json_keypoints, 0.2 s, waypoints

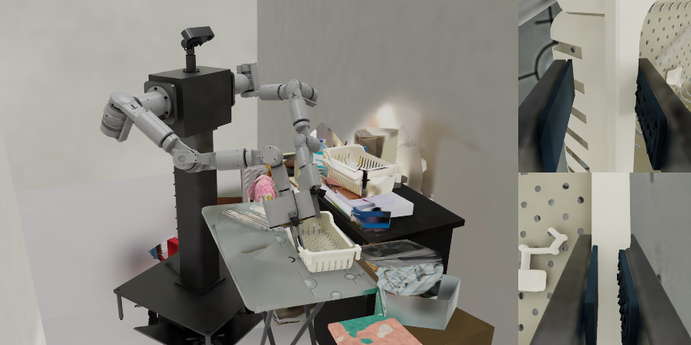R 667 -248 53, 46 -20 -87, -67 -72 -18, 7. L 607 -22 66, 52 -47 -72, 53 -48 70, 28. Camera 1381 -1537 856, -53 78 -34, 83 56 0
{"right": {"points": [612.3, -223.4, 156.9, 675.9, -238.1, 55.4, 658.0, -257.6, 50.6]}, "left": {"points": [545.0, 33.9, 152.5, 619.6, -33.8, 83.0, 594.1, -10.6, 49.6]}}

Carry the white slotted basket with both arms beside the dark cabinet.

{"right": {"points": [611.6, -223.9, 155.5, 684.3, -228.3, 56.2, 648.2, -268.0, 46.5]}, "left": {"points": [544.8, 33.9, 151.6, 626.5, -40.3, 91.4, 586.3, -4.0, 39.2]}}
